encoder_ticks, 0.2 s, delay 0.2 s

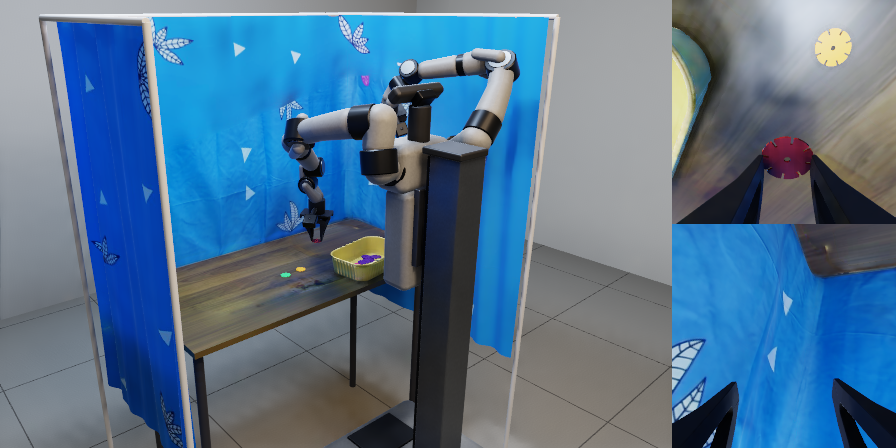R joints -148 58 -119 -106 -17 -34 -59, 362 -245 438, 49 -39 -78, 35 91 -24, 59. L joints -80 11 -96 -74 -86 -57 -5, 399 31 97, 1 1 -100, 78 62 1, 29. Camera -1081 1152 824, 73 -59 -34, -63 -78 0
365,2707,690,843,1851,1657,1380,59,1140,2178,951,1206,1071,1405,1991,29

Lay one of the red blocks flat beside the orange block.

365,2707,690,843,1851,1657,1380,60,1189,2157,946,1242,1042,1424,1995,24
